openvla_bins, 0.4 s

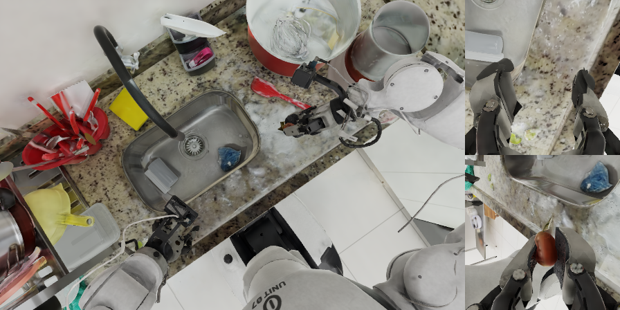R 134 -60 570, -75 27 61, 43 -51 75, 15. L -124 174 619, 27 -29 92, 81 59 -5, 54. Camera 937, 0 -6 -100

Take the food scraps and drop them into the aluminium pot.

153 103 121 142 132 132 20 112 142 133 118 126 111 118
